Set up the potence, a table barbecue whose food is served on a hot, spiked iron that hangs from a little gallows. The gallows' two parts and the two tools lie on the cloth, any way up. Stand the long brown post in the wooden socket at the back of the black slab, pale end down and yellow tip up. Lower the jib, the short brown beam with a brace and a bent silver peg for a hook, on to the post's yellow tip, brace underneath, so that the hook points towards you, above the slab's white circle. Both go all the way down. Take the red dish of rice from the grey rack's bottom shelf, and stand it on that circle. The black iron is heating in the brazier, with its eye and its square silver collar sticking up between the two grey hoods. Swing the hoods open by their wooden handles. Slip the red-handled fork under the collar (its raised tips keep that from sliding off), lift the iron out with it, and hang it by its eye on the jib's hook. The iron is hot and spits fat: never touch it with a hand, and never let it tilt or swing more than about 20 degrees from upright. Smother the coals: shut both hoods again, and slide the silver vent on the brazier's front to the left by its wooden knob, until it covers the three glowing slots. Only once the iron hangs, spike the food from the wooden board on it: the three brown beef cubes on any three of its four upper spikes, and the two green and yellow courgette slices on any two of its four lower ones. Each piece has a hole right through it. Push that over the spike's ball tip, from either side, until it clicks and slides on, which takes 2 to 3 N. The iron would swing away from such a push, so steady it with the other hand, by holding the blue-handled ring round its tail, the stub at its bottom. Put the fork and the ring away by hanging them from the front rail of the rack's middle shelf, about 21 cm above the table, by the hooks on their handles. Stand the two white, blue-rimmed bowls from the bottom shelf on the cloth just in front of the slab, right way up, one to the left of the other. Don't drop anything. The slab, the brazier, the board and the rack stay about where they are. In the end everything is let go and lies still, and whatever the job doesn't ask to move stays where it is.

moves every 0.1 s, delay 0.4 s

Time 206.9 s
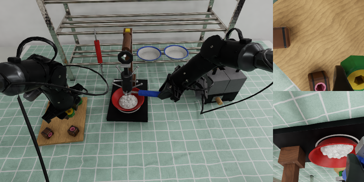C546 R519606346447584512474498403020 L450615336487596525559487580032

L528482502513518510500
L529481502513518510500
L528481502513518510500
L528481502513518510500
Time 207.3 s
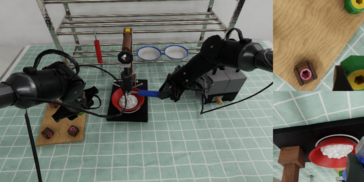C546 R519606346447584512474498403020 L459611335483590539576487564032

L529481502513518510500
L529481501514518510500
L529481501514518510500
L529481501513518509500
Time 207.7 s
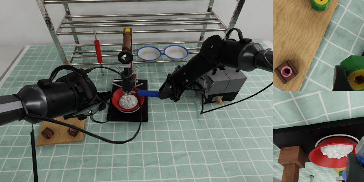C546 R519606346447584512474498403020 L468608334482583553589490544032

L530480501513518509500
L529481501512518509500
L520485501509512507500
L517487502508510506500
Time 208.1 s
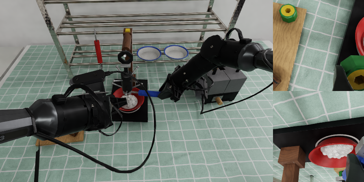C546 R519606346447584512474498403020 L478605334487573567597497522032

L515489502508509506500
L515489502508509506500
L511491502507507505500
L509492503506505504500
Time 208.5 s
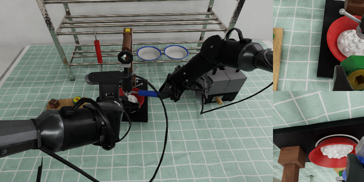C546 R519606346447584512474498403020 L485601333494566575600503505032

L508494504505504503500
L508494505505504503500
L508494505504504502500
L506495507504503501500
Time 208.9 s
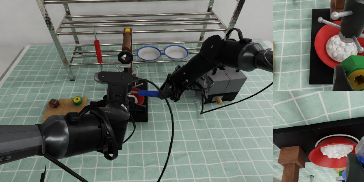C546 R519606346447584512474498403020 L490600333498561580599509495032

L504496508503502500500
L502496508
L501495506
L500494505
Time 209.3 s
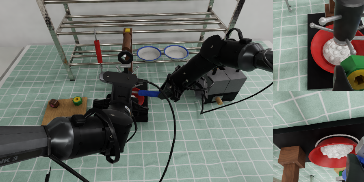C546 R519606346447584512474498403020 L492600334500558581599513491032

L500494504
L500494504
L500494504
L500495503
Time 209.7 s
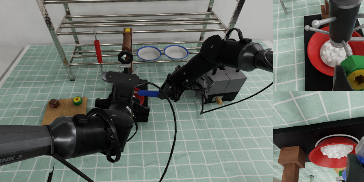C546 R519606346447584512474498403020 L492600335502558581598513489032

L500495503
L500497502
L499498501
hold
